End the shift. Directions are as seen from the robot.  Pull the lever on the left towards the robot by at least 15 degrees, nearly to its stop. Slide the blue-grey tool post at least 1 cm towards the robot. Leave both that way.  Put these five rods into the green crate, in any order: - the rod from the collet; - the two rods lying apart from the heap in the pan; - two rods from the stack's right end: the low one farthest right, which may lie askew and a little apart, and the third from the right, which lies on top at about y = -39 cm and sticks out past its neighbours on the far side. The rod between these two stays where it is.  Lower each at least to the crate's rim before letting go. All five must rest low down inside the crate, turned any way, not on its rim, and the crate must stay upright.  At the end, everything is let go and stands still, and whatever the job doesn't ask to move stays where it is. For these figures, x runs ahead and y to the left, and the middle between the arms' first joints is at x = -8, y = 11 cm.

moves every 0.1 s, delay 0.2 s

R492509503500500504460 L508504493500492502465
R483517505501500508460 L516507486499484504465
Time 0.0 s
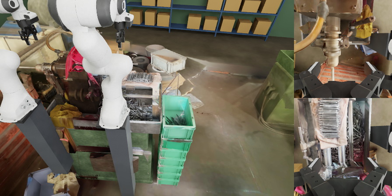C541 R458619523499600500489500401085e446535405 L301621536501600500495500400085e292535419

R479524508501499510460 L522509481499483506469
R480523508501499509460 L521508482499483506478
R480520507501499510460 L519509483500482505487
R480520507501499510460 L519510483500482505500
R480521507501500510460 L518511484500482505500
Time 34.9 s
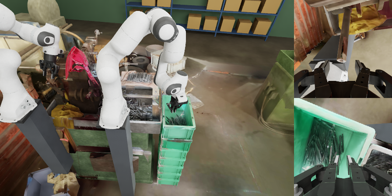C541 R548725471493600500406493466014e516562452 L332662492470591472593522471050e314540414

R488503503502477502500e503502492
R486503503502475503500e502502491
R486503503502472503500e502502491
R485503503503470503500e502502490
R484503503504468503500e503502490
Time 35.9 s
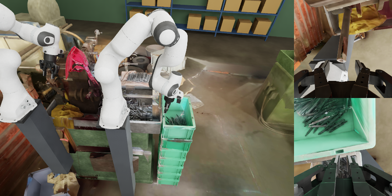C541 R534727474486599497492496400014e517563445 L332662492470591472593522471050e314540414

R485501499505460502500e502503486
R486501499505459502500e502503486
R486500498505459501500e501502486
R487500498505459501500e501502487
R488500497505459500500e501503486
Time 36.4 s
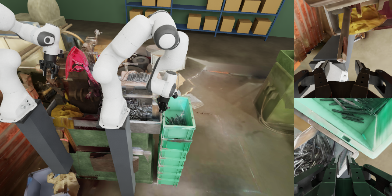C541 R526728473486599495559504419014e518564440 L332662492470591472593522471050e314540414

R490501496505458500500e501503486
R491501497505459499500e501503486
R492500497504460499500e500503486
R494500497504460498500e500502486
R496500497504460498500e500502486
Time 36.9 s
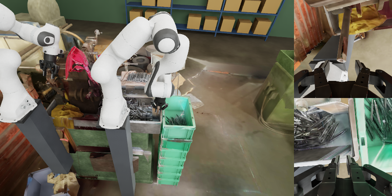C541 R521728472490599494599509486014e518565435 L332662492470591472593522471050e314540414

R497500497503462498500e500503486
R498500498502463497500e499502487
R499499499502465496500e499502488
R500500499503467496500e499502488
R501500499502468497500e499503487
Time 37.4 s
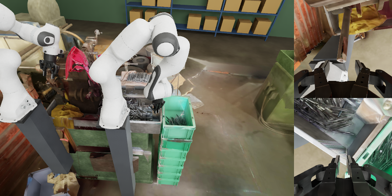C541 R519727471499600495582504557014e518565430 L332662492470591472593522471050e314540414

R502500499501470496500e499503488
R502500500501472495500e499502489
R502499501501474495500e499502491
R503500500501477496500e499502491
R503499501501480496500e499502491
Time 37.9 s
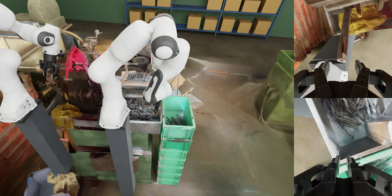C541 R519727471508600499537498593014e517566425 L332662492470591472593522471050e314540414

R502500501501483497500e499502492
R502500501500486497500e499502493
R503500501500489497500e499502494
R502500501500492497500e499501495
R501500501500496499500e500501496
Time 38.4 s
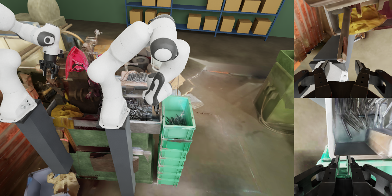C541 R520726471513599503504496600014e517566423 L332662492470591472593522471050e314540414

Re500501497
hold
hold
hold
hold
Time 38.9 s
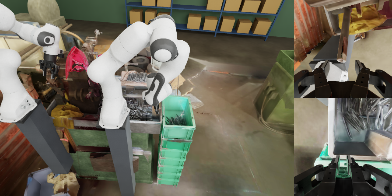C541 R520726472514599504499496600014e516566422 L332662492470591472593522471050e314540414

hold
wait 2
R499510503499493499500
R497520506497485498500
R495528508496483498500
R495527507495484499500
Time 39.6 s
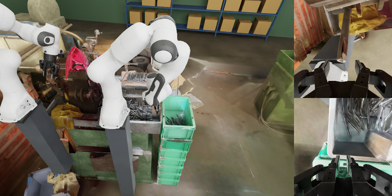C541 R520728472515599504491498600014e518568422 L332662492470591472593522471050e314540414

R497525506496484499505
R497527506496484499505
R496531506496484499505
R496532506495483499500
R497533507496484499500
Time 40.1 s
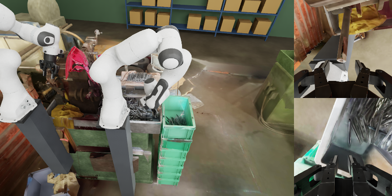C541 R517744477516599500458507591020e526583432 L332662492470591472593522471050e314540414

R498532506496487499500
R498526504497490500500
R499520501498494500500
R501516501499496500500
R501516500500497500500
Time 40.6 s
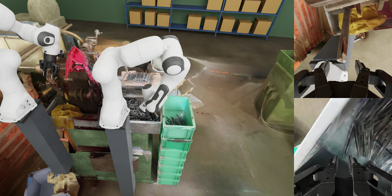C541 R515758479517598498440512579021e530595441 L332662492470591472593522471050e314540414

R500514500500497500500
R500510500
R501507500
R501507501499498499500
R500508500
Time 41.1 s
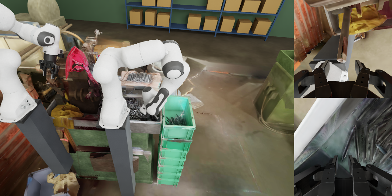C541 R514764480517599498437513576021e530602442 L332662492470591472593522471050e314540414

R499508500
R500507500500499500500
R502504499
hold
hold
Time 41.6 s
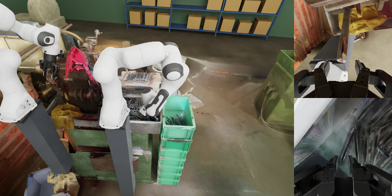C541 R514768480518598497435514575021e531605444 L332662492470591472593522471050e314540414

hold
R501509500501501501500
R501519500502502501500
R500520500
R499513500
R501504500
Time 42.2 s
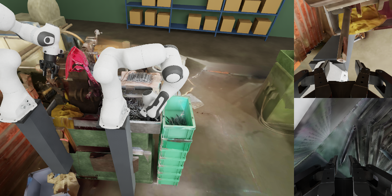C541 R514774480517599498436512576021e531609444 L332662492470591472593522471050e314540414

R502503501
R500504501
R500504500
R501502500500500500479
R501502500500500500479
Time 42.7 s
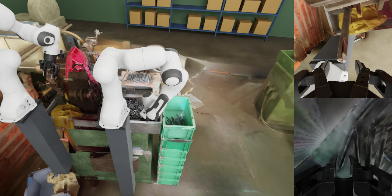C541 R514775480517599498436512576021e531613443 L332662492470591472593522471050e314540414

R501502499500500500482
R501501499499500500491
R500500499499500500491
R500500499500500500491
R500494499
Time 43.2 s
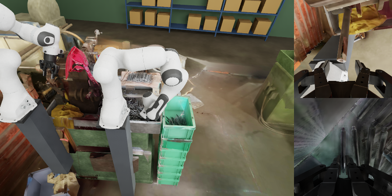C541 R514776480516599498436512576008e531612443 L332662492470591472593522471050e314540414

R500487499
R500464498
R501446499500499500491
R501436497501498500491
R501439496e489440490
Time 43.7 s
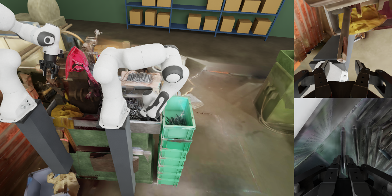C541 R515767480516599499436512576008e530605443 L332662492470591472593522471050e314540414

R503444494
R507444494500500499491
R505466498
R500488500
R496506500
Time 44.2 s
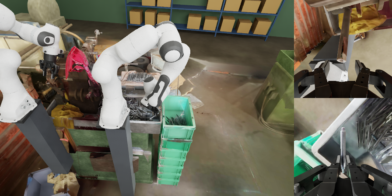C541 R518738478518598500435511575008e525577440 L332662492470591472593522471050e314540414

R499503499
R501498500
R499498500
hold
hold
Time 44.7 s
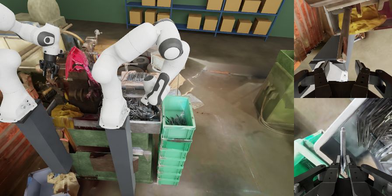C541 R517738478518598500435511575008e523574440 L332662492470591472593522471050e314540414

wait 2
R514493500500500499491
R527486499500500498491
R535482499499500497491
R533491499
R532500501499501499491
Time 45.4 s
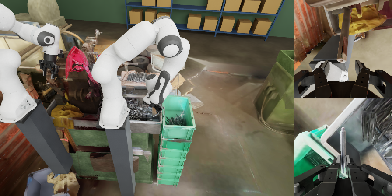C541 R525734478520598500435513575008e522571440 L332662492470591472593522471050e314540414

R535503502499501499491
R523503500
R521505501499501500491
R527509501499501499491
R534510502499501499491
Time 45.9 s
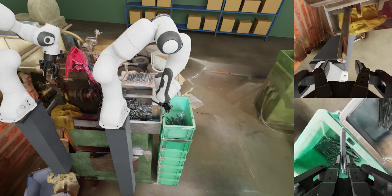C541 R540732478523597498437517575008e521570443 L332662492470591472593522471050e314540414

R522508502
R510512502499501500491
R506516502
R506519502
R506516502499500500491
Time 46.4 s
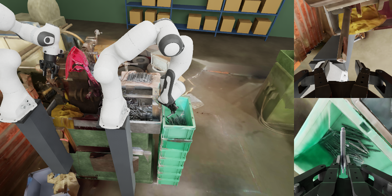C541 R551736478525597496438519576008e523574445 L332662492470591472593522471050e314540414

R506511500
R503509501
R503509501500501500491
R503509500
R503509501
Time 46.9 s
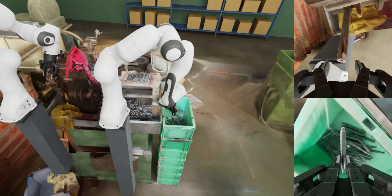C541 R554743479525597494439521576008e526581446 L332662492470591472593522471050e314540414

R503508501
R502505501500500499514
R501502500500500499508
R500501500500500500508
hold
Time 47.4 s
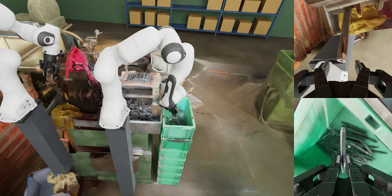C541 R555745479526596494439521577013e527583446 L332662492470591472593522471050e314540414

hold
hold
hold
hold
hold
